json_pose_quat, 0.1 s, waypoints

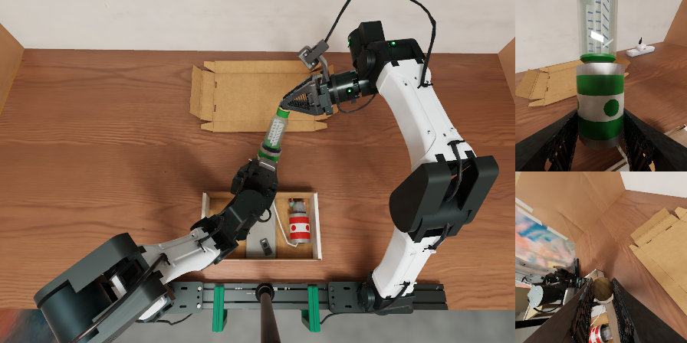R 404 -40 262, -6 92 -39, 78 -20 -60, 26. L 306 5 124, 87 -35 -34, -39 -92 -5, 52. Camera 65 30 790, 32 -1 -95, 0 -100 1
{"right": {"position": [0.404, -0.040, 0.262], "rotation": [0.510, -0.744, -0.373, -0.217], "gripper": 0.026}, "left": {"position": [0.306, 0.005, 0.124], "rotation": [0.094, 0.798, -0.176, 0.568], "gripper": 0.052}}

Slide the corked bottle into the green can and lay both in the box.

{"right": {"position": [0.404, -0.038, 0.252], "rotation": [0.514, -0.749, -0.365, -0.203], "gripper": 0.015}, "left": {"position": [0.308, 0.003, 0.122], "rotation": [0.096, 0.799, -0.177, 0.566], "gripper": 0.040}}
